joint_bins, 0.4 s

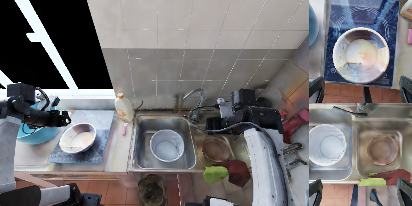R joints -5 77 98 -84 -4 -9, 277 -322 469, 44 2 -90, 9 -100 2, 93. L joints 21 76 97 -84 5 10, 258 393 469, 44 7 -89, 16 -99 0, 92. Camera -54 -65 964, 68 5 -73, 7 -100 0

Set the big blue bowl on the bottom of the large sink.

224 145 134 121 189 186 184 195 158 139 142 128 105 167
